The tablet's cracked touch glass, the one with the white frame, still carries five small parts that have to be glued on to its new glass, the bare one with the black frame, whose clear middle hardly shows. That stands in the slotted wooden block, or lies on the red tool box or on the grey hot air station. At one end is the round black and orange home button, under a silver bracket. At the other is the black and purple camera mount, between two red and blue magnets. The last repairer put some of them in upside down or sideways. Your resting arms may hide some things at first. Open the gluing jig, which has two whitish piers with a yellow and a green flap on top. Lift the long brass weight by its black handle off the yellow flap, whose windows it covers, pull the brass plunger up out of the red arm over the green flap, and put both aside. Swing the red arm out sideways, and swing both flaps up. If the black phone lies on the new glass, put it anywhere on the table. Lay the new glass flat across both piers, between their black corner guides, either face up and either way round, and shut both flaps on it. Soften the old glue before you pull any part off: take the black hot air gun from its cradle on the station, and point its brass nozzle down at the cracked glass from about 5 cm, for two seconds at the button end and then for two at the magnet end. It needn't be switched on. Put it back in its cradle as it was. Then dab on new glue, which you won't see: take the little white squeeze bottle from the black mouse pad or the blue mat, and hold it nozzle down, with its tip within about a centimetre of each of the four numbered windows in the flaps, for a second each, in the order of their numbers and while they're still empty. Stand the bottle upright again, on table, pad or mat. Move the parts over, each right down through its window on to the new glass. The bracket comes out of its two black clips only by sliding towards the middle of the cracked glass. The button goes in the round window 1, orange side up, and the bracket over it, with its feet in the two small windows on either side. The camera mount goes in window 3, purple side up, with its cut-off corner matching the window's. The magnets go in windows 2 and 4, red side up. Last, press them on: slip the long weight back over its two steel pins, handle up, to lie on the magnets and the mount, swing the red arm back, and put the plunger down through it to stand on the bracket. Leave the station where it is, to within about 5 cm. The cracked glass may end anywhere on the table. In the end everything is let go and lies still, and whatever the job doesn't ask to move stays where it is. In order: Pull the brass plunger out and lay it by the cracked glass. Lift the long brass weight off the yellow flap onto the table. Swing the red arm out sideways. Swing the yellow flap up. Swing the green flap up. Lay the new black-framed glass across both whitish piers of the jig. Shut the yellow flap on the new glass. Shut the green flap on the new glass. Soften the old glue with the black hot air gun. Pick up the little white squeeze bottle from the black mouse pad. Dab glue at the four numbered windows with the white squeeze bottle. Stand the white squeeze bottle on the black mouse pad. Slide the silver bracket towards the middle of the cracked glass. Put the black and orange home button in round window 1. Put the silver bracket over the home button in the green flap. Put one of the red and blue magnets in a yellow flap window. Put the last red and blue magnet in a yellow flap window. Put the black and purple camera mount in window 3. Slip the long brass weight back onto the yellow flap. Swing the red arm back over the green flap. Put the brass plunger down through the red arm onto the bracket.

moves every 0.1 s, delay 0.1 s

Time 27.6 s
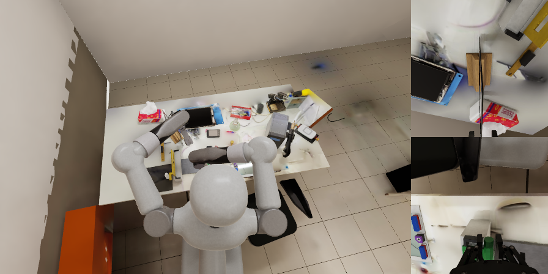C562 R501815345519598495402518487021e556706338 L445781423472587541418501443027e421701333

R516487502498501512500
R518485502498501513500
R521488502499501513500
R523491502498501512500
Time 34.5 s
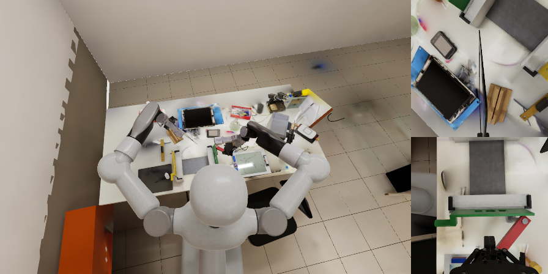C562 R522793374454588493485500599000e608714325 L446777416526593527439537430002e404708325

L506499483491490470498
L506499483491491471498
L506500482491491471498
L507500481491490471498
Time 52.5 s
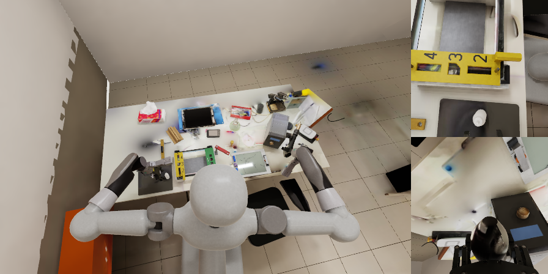C562 R626796380507588548413482546054e635731272 L428815348533594507523499403042e377728275

R491481502503523519490
R488482504501522520490
R488482504500522521490
R487483505499521521490
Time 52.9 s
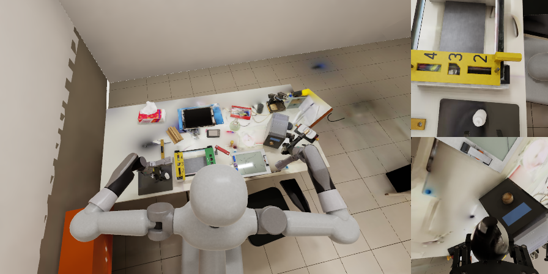C562 R621789381496588548447457573054e635731271 L428815348533594507523499403042e377728275

R485483506498521521490
R485484506497521521490
R485485506496520521490
R485486505495520521490
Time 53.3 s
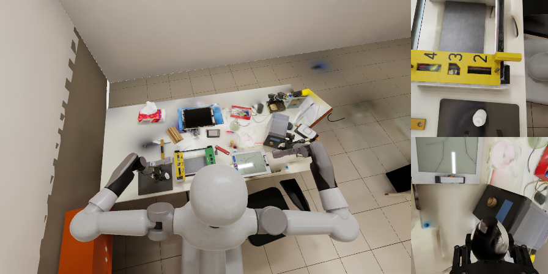C562 R615785382485587547482451585054e635731272 L428815348533594507523499403042e377728275

R484486505494520521490
R484486504494517523490
R484487504495515525490
R488488503497512527490
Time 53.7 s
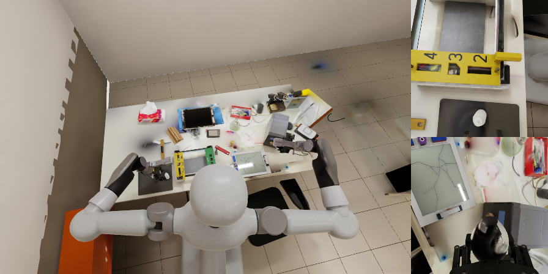C562 R608780383468583545521460589054e635730274 L428815348533594507523499403042e377728275

R489490501499509528490
R492492498501509529490
R493493496503508529490
R495493493505508528490
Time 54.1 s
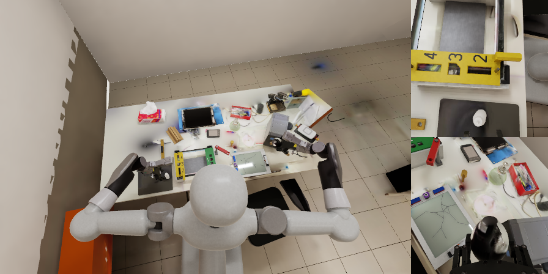C562 R601774384439560552549477584054e635731270 L428815348533594507523499403042e377728275

R495493492505508528490e499494481
R494493489506507529490e499491484
R493497487505507530490
R497503487502506522490
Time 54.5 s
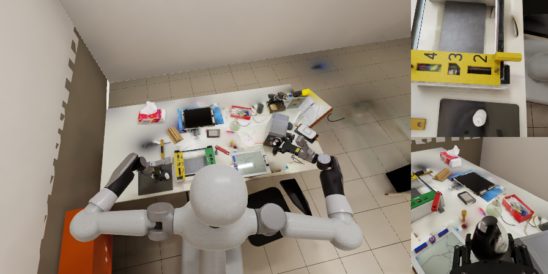C562 R598769381427525564564493576054e635730265 L428815348533594507523499403042e377728275

R496499491502504515490
R497498496501502508490
R499500498
R500498500
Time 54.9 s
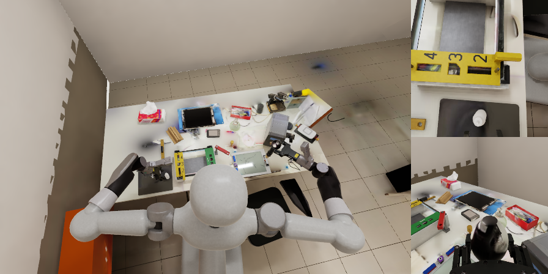C562 R597770379427515566567500574054e635729263 L428815348533594507523499403042e377728275

R500498500
R500498500
R500498499
R500498500
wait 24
R486500497500498500490
R472500495
R454500492500496500490
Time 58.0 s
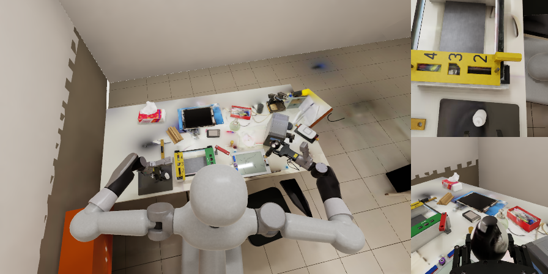C562 R592769378426514566566500575054e635729262 L428815348533594507523499403042e377728275

R443501489500495500490
R437501487500494500490
R437501487499494500490
R436502488499494500490
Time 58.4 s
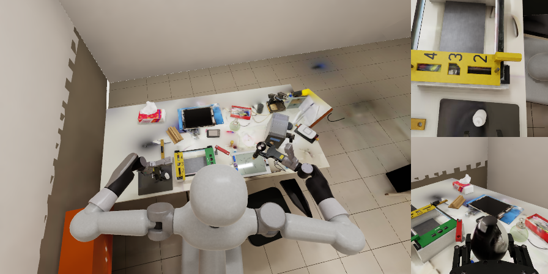C562 R572769375422514561562499578054e635729262 L428815348533594507523499403042e377728275

R435501487499494500490
R449502489499495500490
R463502491500496500490
R482503496
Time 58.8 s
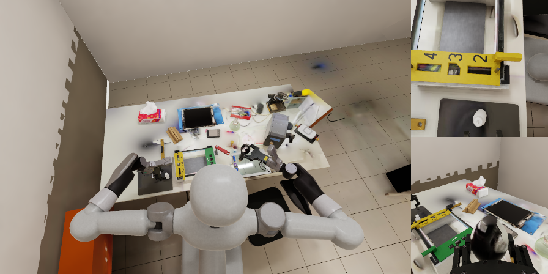C562 R550768371419514556557500582054e635730267 L428815348533594507523499403042e377728275

R492502497
R499503500
R499503500
R499502500
R500502500
R500502500
R500502500
R500502500
R500502500
R500502500
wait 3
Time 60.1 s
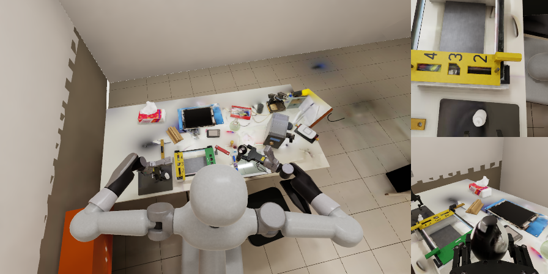C562 R547769370418514555556500583054e635730268 L428815348533594507523499403042e377728275

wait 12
R506500499503498493490
R513499498507496487490
R524494500511495479490
R530495500514494473490
R533492501515494472490
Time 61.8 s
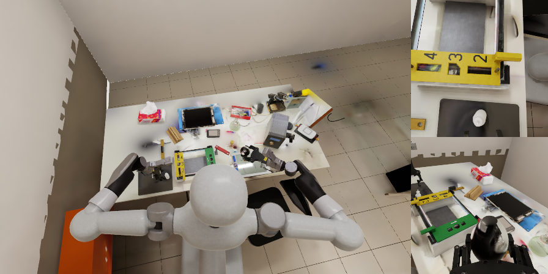C562 R553771369419529551546479586054e635730265 L428815348533594507523499403042e377728275

R532493500513493472490
R532493502512493471490
R531493503512493470490
R528494503512492471490
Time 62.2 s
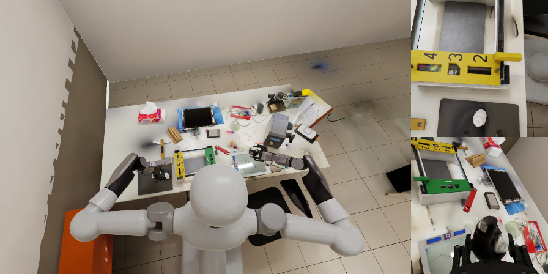C562 R565770368431553549520449584054e634729260 L428815348533594507523499403042e377728275

R524495503513490472490e500495501
R521496504513488473490e500494503
R519501502512487473490
R522504504510486473490
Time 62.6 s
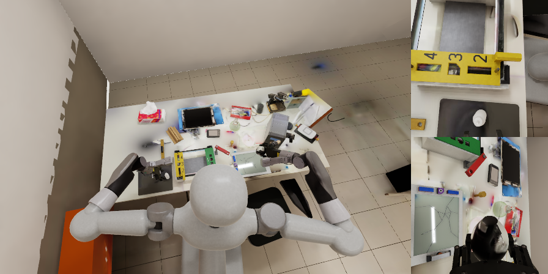C562 R576769369450570551483434573054e634728261 L428815348533594507523499403042e377728275

R526504505509485472490
R534508510506485472490
R541512512503485472490
R544517513501485472490
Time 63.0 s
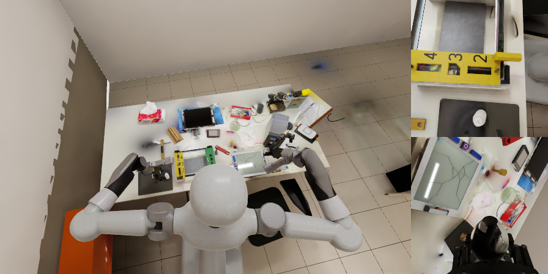C562 R592774372473583549437446556054e635729266 L428815348533594507523499403042e377728275

R544520513500485472490
R545525512499485472490
R547529512498485471490
R548535510499488475490
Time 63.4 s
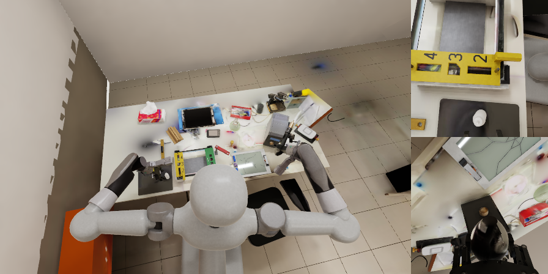C562 R609782377497589546412476541054e635730272 L428815348533594507523499403042e377728275

R548538508499490480490
R538533503499493488490
R526525501500497494490
R514519503503499497490
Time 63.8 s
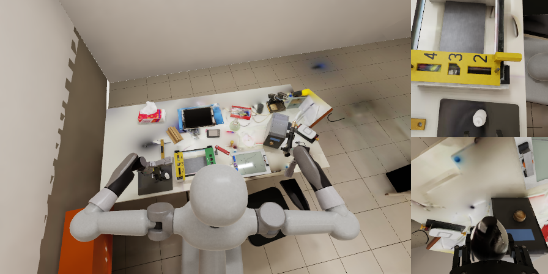C562 R626795380512588546404499528054e635730274 L428815348533594507523499403042e377728275

R509517506505501498490
R505516507505501498490
R504517506505500498490
R502515506504500499490
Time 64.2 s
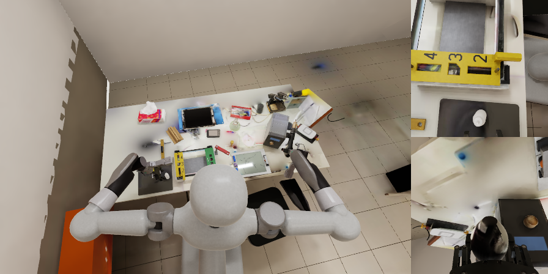C562 R629802383515584552404500528054e635731273 L428815348533594507523499403042e377728275

R502514505504500499490
R502511506504500499490
R502512504503500499490
R502511504503500499490
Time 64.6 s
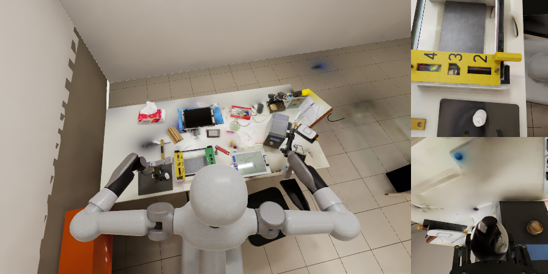C562 R630807385516580557404500528054e635731274 L428815348533594507523499403042e377728275

R501512503503500499490
R500514502
R500516500500500500490
R500514498
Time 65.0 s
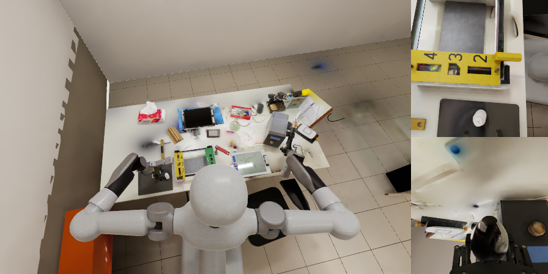C562 R630810388517577561404500528054e635731275 L428815348533594507523499403042e377728275

R501505498
R500503497
R500503497
R501503497
R501503497
R500503497
R500503497
R501503497
R500503497
R500503497
R501503497
R501503497
R500503499
R500503500
R500502501499501500490
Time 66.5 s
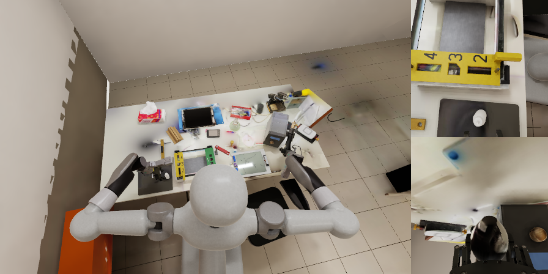C562 R630812388517577561404500528054e635732276 L428815348533594507523499403042e377728275

R500501502
hold
hold
hold
